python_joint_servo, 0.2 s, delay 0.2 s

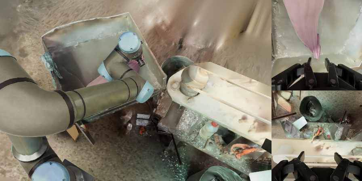R joints 45 -127 111 -96 -70 -41, 378 -319 428, 49 1 -87, -2 100 0, 88. L joints 73 -75 113 -153 -74 19, 653 281 158, 47 16 -87, 42 83 38, 44. Camera 82 -28 991, 42 23 -88, 48 -88 0
right.servo_j([0.787, -2.208, 1.932, -1.674, -1.221, -0.723])
right.gripper.move(0.088)
left.servo_j([1.281, -1.311, 1.965, -2.673, -1.292, 0.324])
left.gripper.move(0.044)

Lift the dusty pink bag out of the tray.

left.servo_j([1.260, -1.290, 1.961, -2.688, -1.268, 0.315])
